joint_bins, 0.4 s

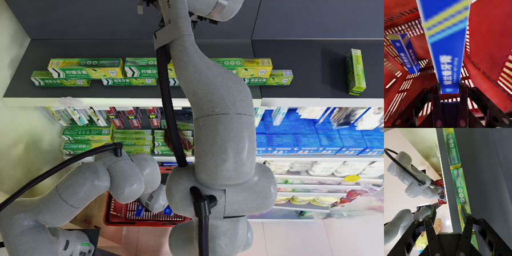R joints 8 -5 -6 -75 27 69 -67, 451 -139 647, -6 43 -90, 98 -14 -14, 70. L joints -51 68 -6 -115 -19 176 -21, 232 -94 -271, -15 2 -99, -24 -97 1, 48. Camera -105 -222 1175, 51 0 -86, 0 -100 0

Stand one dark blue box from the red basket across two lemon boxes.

128 115 130 127 131 109 162 206 119 59 136 87 152 101 152 23
